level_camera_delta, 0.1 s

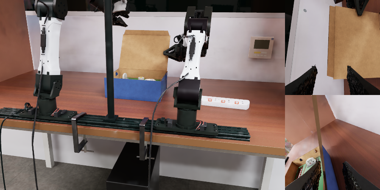R 126 189 1269, -91 14 39, 41 46 79, 31. L -82 26 1264, 70 51 50, -15 79 -59, 45. Camera 367, 0 31 95, 100 -1 0

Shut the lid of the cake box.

R497480501502503497499 L500500500500500500501
